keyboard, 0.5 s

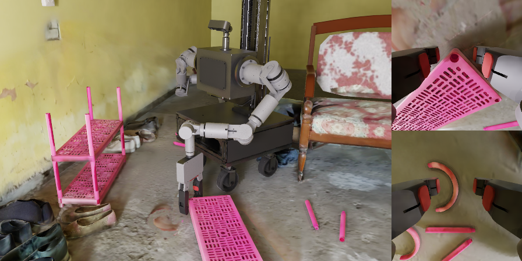R 289 939 2555, 26 96 6, 25 -1 -97, 106. L -24 1009 1591, 2 100 -1, 60 -1 80, 106. Camera 1042, 0 34 94, 100 0 0

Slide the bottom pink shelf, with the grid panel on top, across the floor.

R> x1 L> d3 f2 s3 x40
